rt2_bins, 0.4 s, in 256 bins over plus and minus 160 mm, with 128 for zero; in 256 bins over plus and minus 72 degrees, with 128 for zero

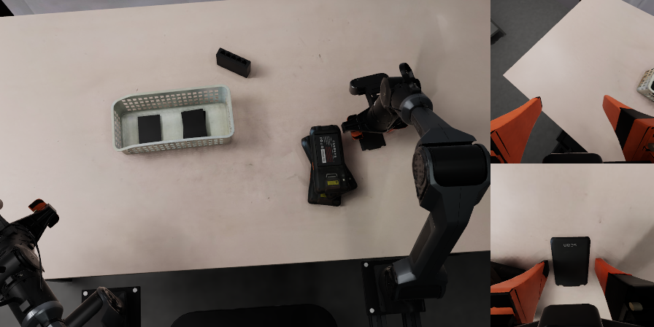R 350 -312 13, -1 0 -100, 14 -99 0, 76. L 176 433 170, 46 35 -82, 61 -80 0, 100. Camera 2 17 1105, 26 -3 -96, -10 -99 0

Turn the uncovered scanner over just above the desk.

0 123 110 167 114 123 154 11 128 128 128 128 128 128 0
